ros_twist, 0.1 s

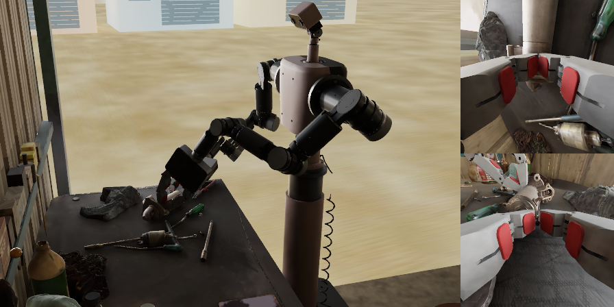R 520 -115 24, 63 73 -27, 75 -66 0, 11. L 579 17 55, 42 -40 -81, -59 56 -58, 11. Base. Camera 748 1661 856, -24 -91 -34, -97 25 0

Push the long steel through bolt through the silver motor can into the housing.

right_twist: {linear: {x: -0.012, y: -0.005, z: -0.002}, angular: {x: 0.00, y: 0.00, z: 0.00}}
right_gripper: {position: 0.010}
left_twist: {linear: {x: 0.000, y: 0.000, z: 0.000}, angular: {x: 0.00, y: 0.00, z: 0.00}}
left_gripper: {position: 0.011}
cmd_vel: {linear: {x: 0.000, y: 0.000}, angular: {z: 0.00}}
